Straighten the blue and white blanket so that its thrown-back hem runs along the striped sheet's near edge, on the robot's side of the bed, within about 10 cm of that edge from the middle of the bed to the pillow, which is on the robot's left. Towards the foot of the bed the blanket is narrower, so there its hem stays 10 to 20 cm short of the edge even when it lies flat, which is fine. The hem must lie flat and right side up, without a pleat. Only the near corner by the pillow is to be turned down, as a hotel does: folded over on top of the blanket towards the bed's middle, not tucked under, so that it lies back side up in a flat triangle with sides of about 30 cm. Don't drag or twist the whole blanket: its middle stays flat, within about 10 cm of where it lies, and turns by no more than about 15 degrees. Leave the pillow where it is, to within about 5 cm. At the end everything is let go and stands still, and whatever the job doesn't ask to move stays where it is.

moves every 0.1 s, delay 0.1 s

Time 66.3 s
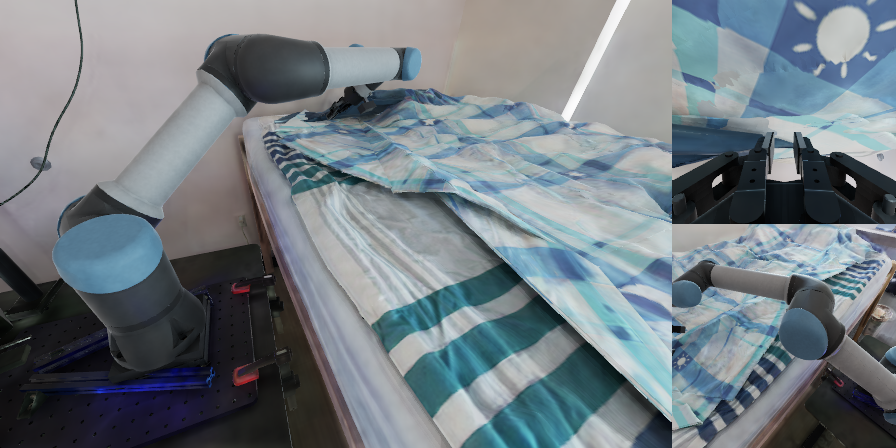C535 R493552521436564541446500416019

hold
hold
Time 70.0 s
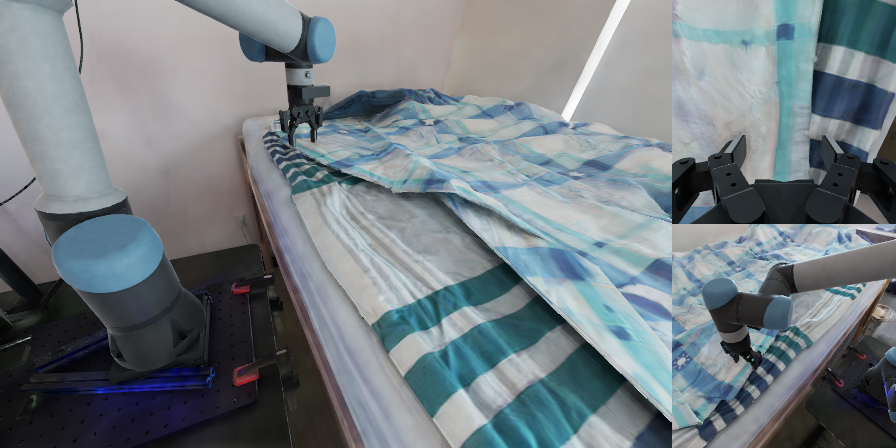C535 R473559449499600501423500437068

hold
hold
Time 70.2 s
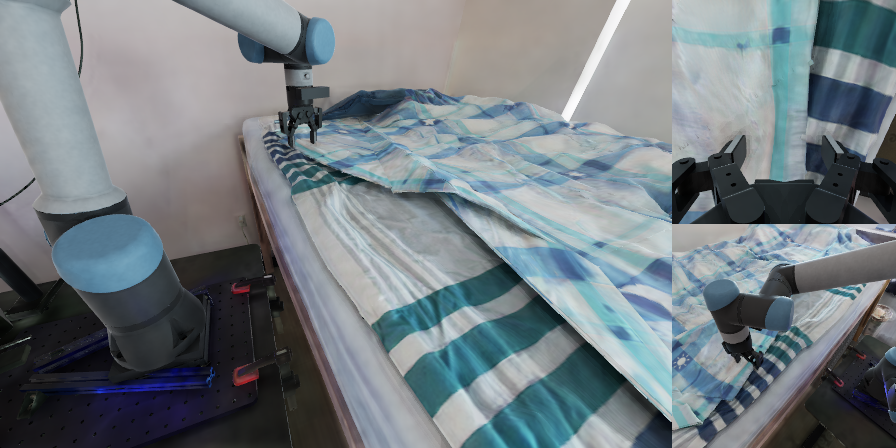C535 R473559448499600500423500437068

hold
R500502500500500500492
R500503500500500500492
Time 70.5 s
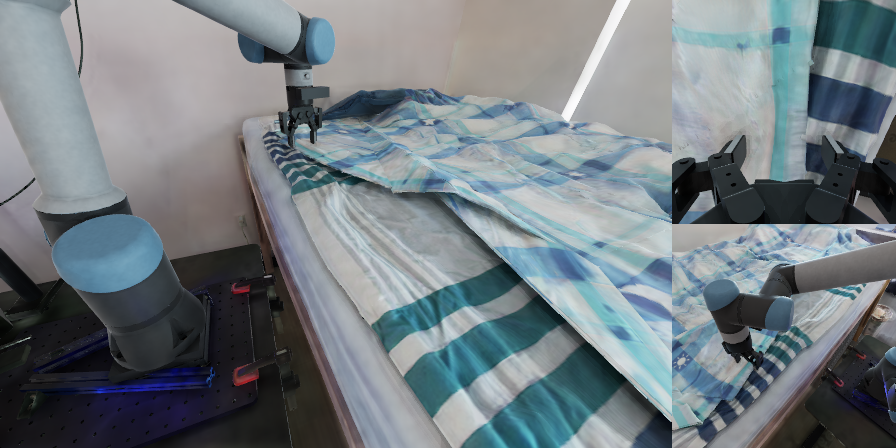C535 R473559448500600500423500437068

R500504500500500500492
R500504499
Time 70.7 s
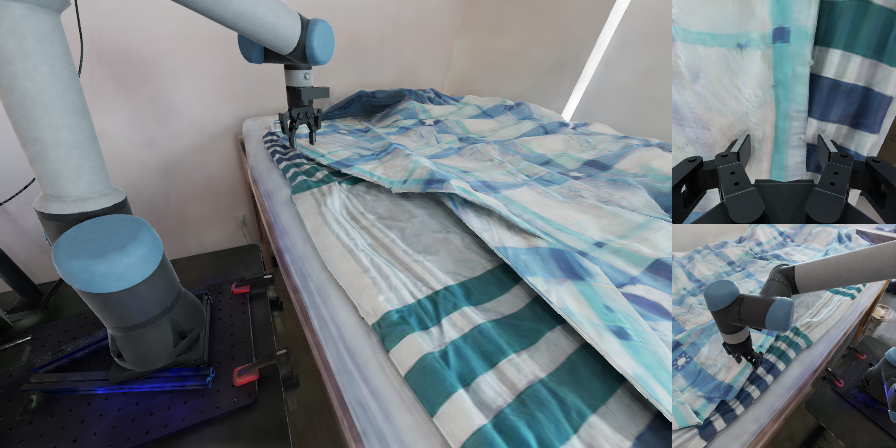C535 R473559448500600500423500437060

R500504499
R500504499
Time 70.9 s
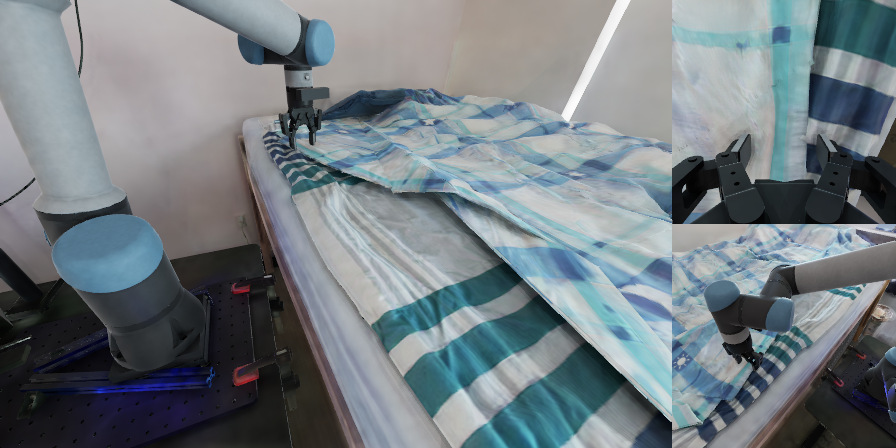C535 R473560448500600501423500437059

R500504500
R500505499
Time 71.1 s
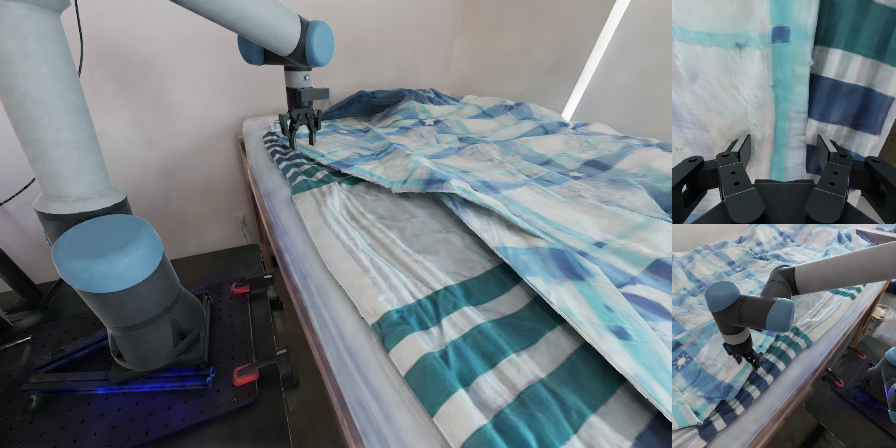C535 R473560448500600501423500437059

R500505499
R500505499
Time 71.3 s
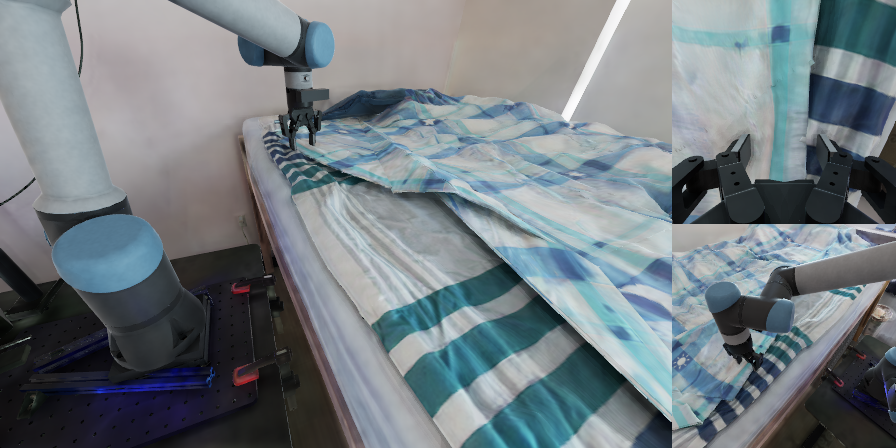C535 R473561448500600501423500437059

R500504499
R500505499
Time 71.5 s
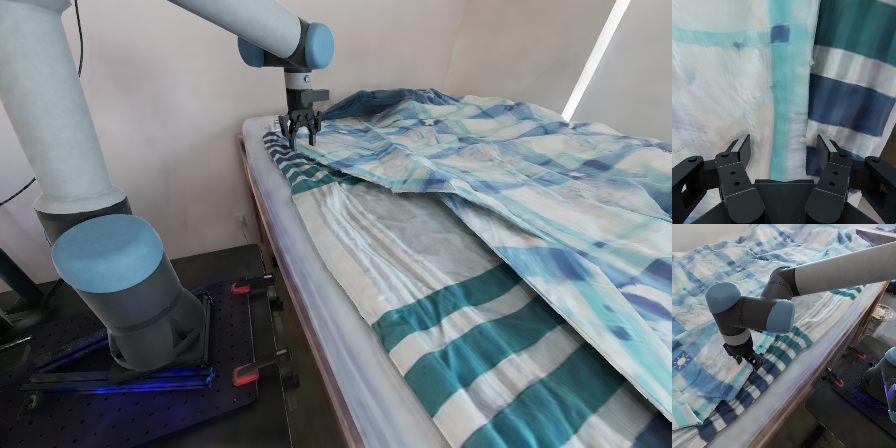C535 R473561448500600501423500437059

R500500500
R500500500
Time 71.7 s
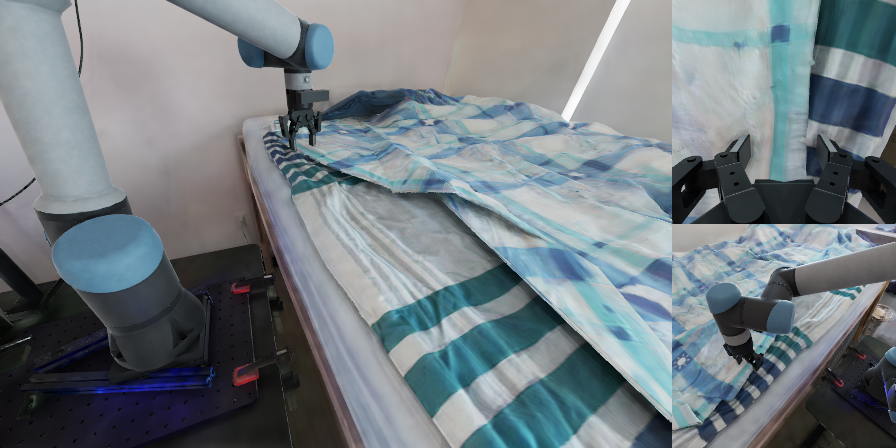C535 R473561448500600501423500437059

hold
R500502500
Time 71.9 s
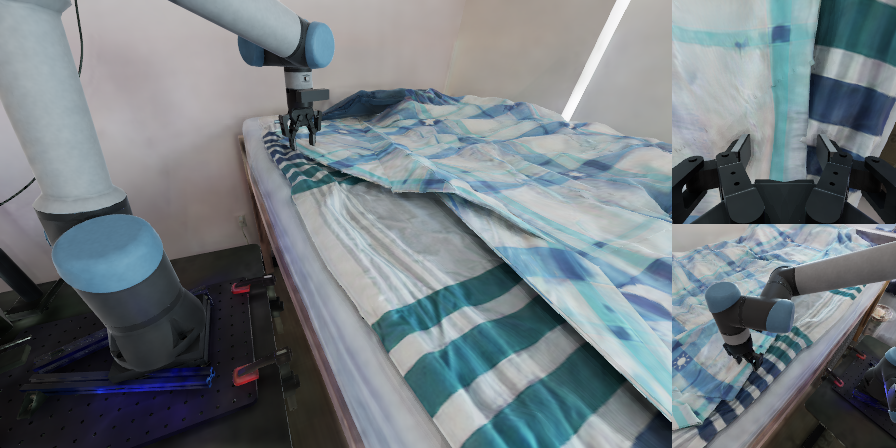C535 R473561448500600501423500437059

R500502500500500500460
R500502500500500500460
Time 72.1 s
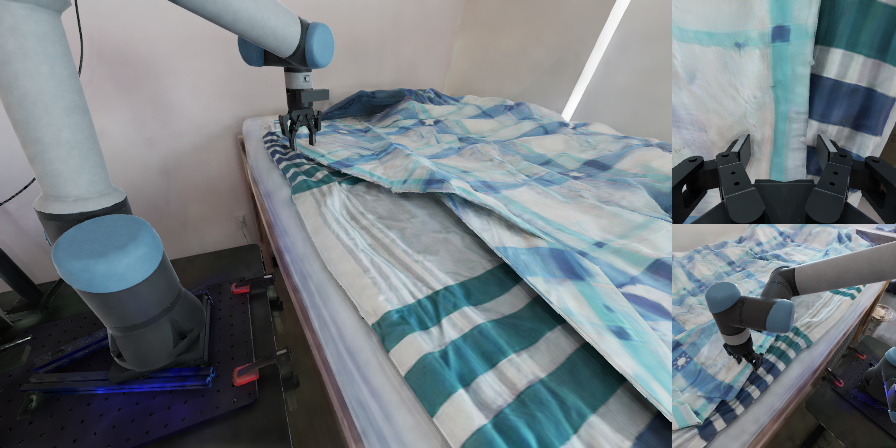C535 R473561448500600501423500437058

R500502500500500500460
R499501499500500500460
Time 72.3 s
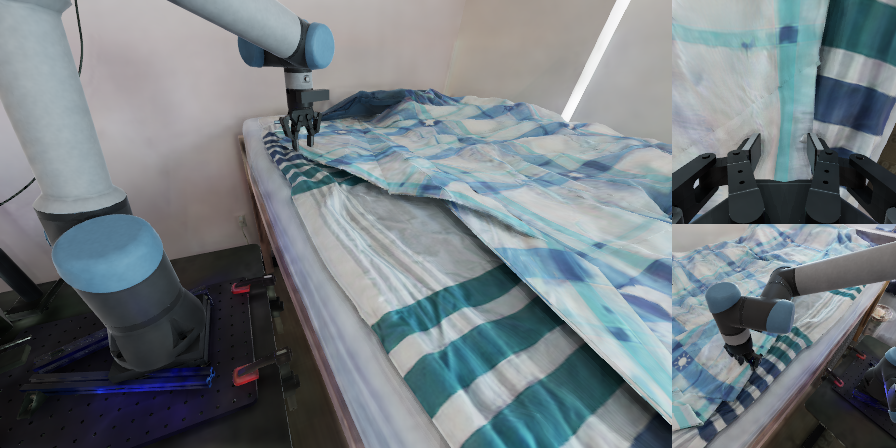C535 R473561449500600501423501437035

R499502499500500500473
R499501499500500500484
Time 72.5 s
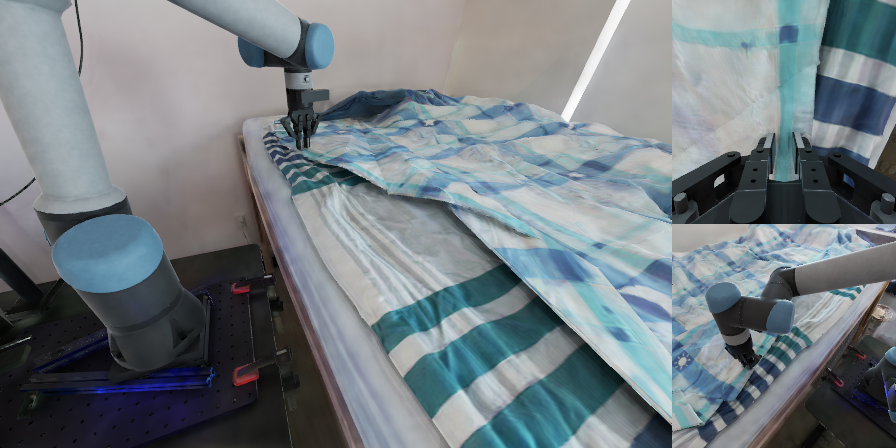C535 R473561448500600501423501437011

R500501500500500500494
R500501499500500500494
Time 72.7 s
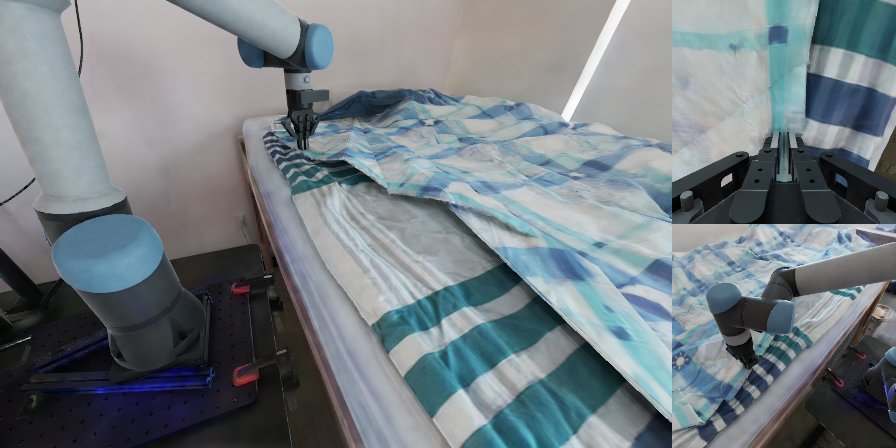C535 R473561448500600501423501437006

R500500500500500500494
hold
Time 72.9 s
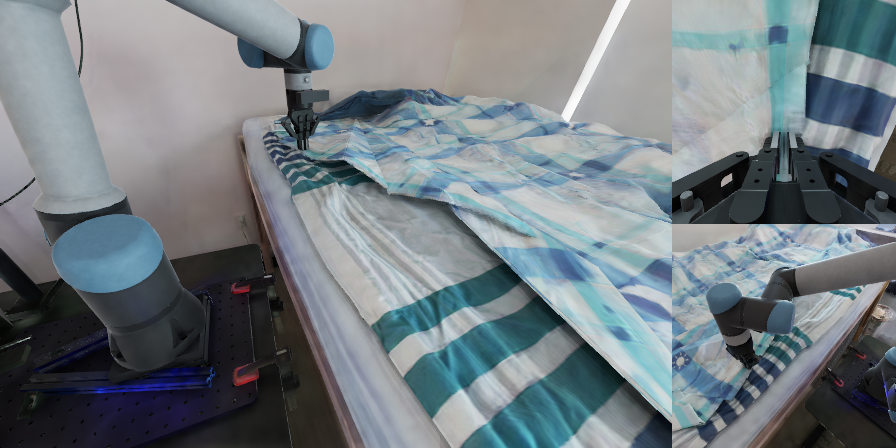C535 R473561448500600501423501437006

hold
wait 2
R491490499500502500494
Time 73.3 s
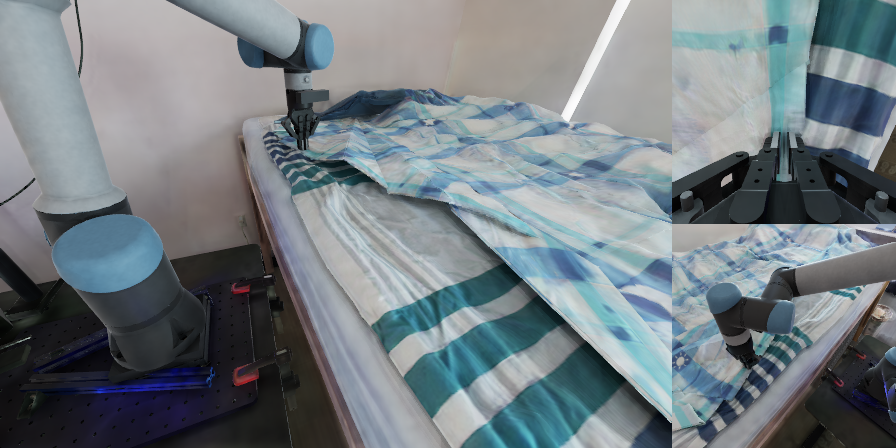C535 R473561448500600501423501437006

R482480499500504500494
R473470498500506500494
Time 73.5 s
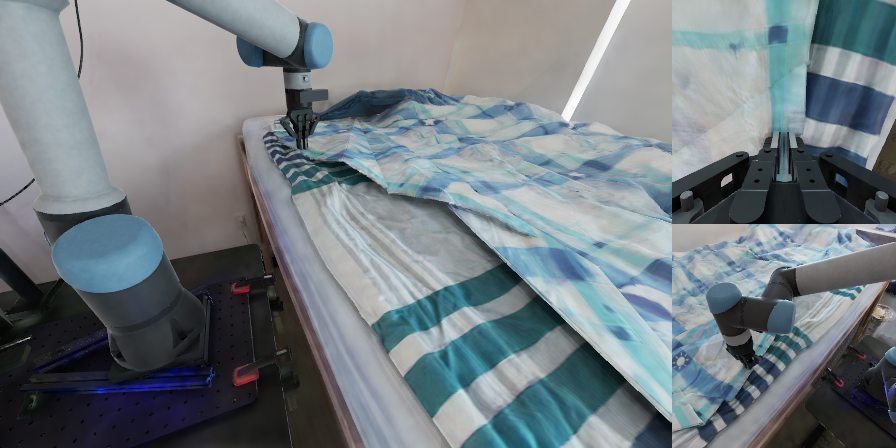C535 R472561448500600501422501437006

R471466499500507500494
R470463498500508499494
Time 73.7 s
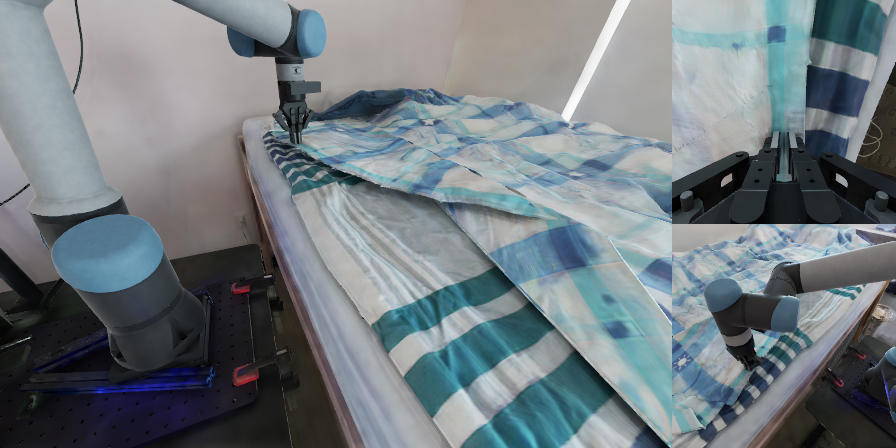C535 R466555448500600500419500441006

R470462499500508499494
R481475499500505499494
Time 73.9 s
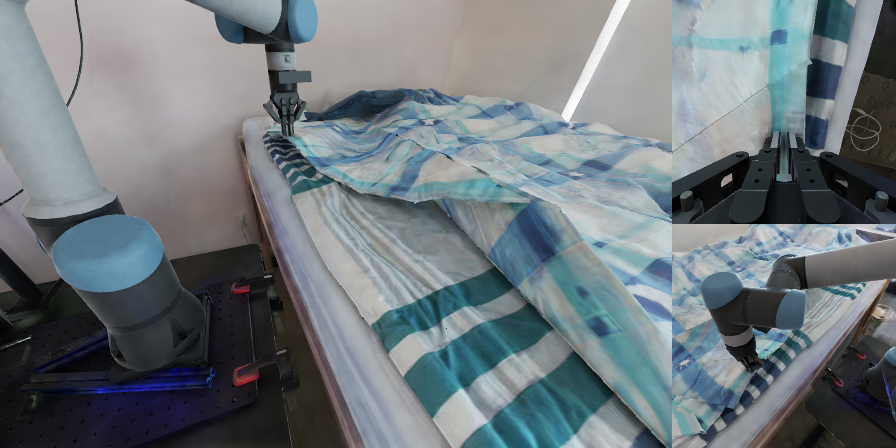C535 R461549447500600500417500445006

R491487500
R500497501
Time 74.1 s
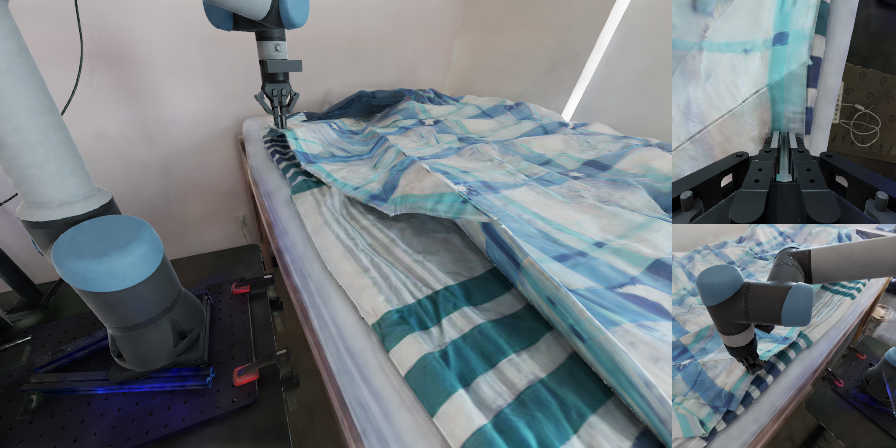C535 R457545447500600500415500447006

R500497501
R500497501
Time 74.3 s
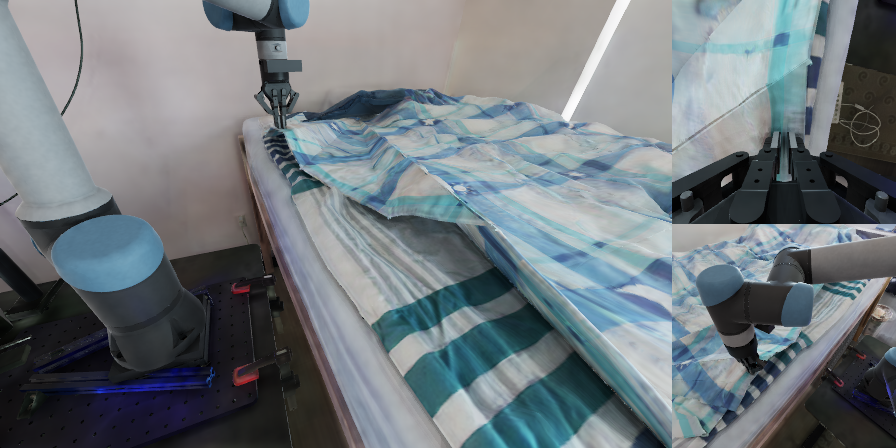C535 R457544447500600500415500447006

R500498500
hold
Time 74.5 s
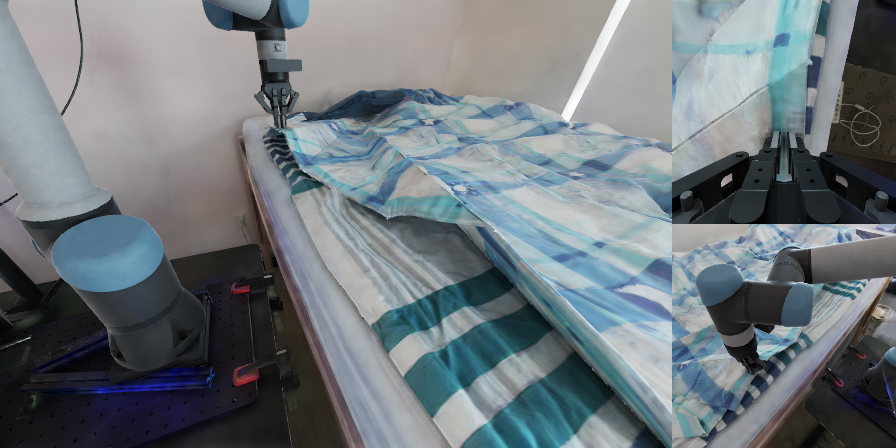C535 R457544447500600500415500447006

hold
hold
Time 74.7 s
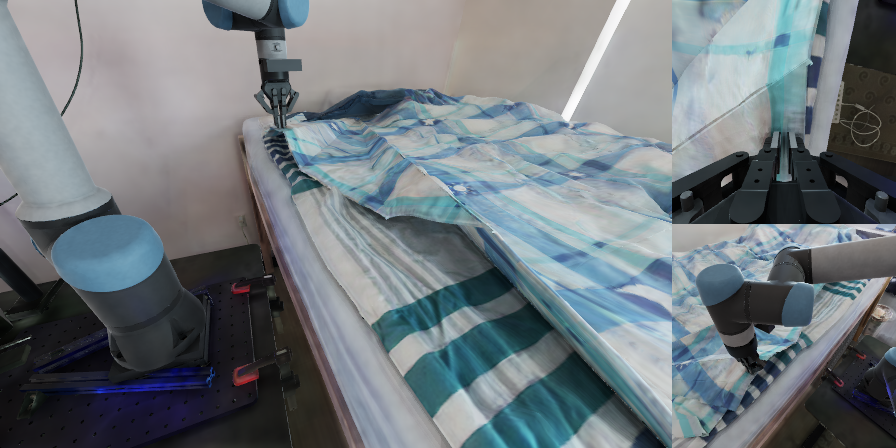C535 R457544447501600500415500447006

hold
R491508501500502500494
R470528500500506500494
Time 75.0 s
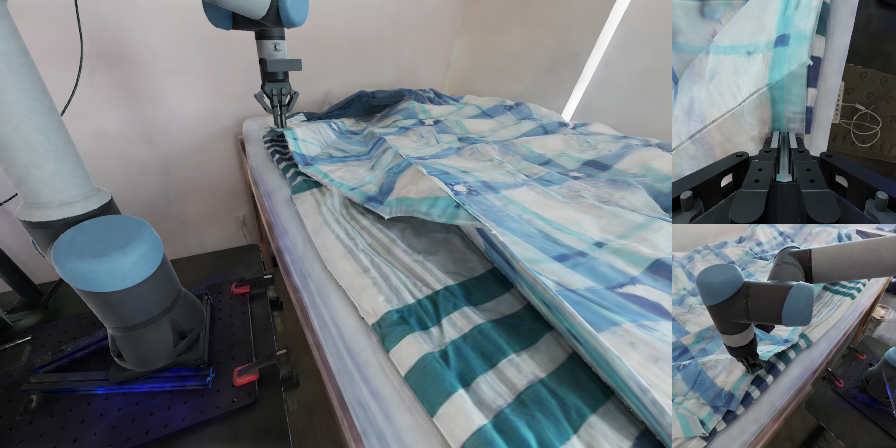C535 R457544447501600500415501448006

R450546497500511501494
R452544495500510501494
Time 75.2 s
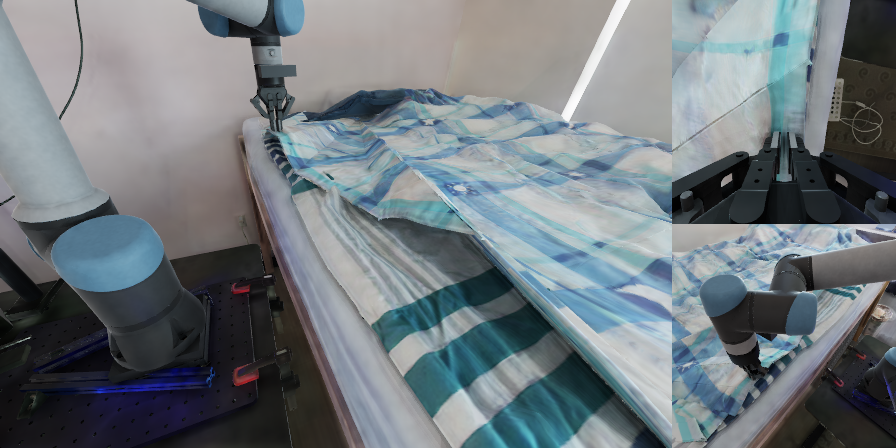C535 R451550447501600500413501451006

R473524496500506501494
R492507499
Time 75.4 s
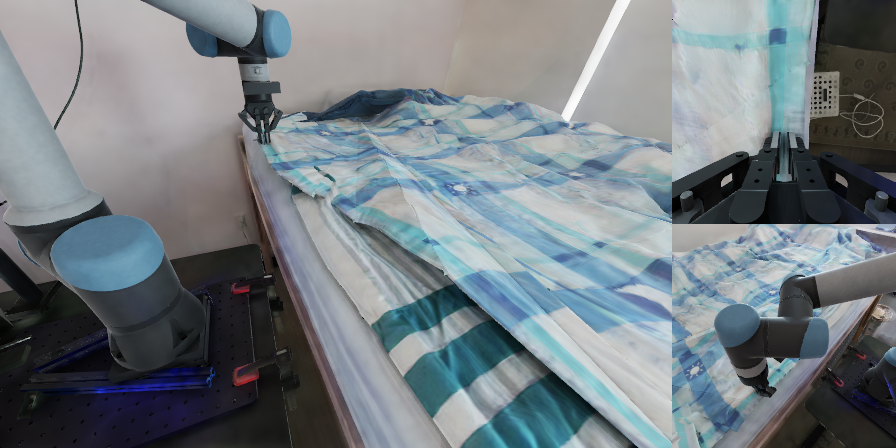C535 R444556447500600500410500457006

hold
hold
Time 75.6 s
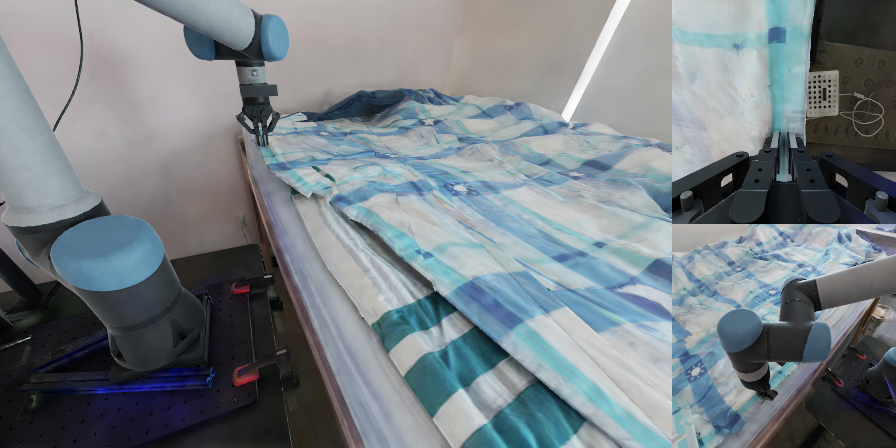C535 R442558446500600500409500458006

hold
hold
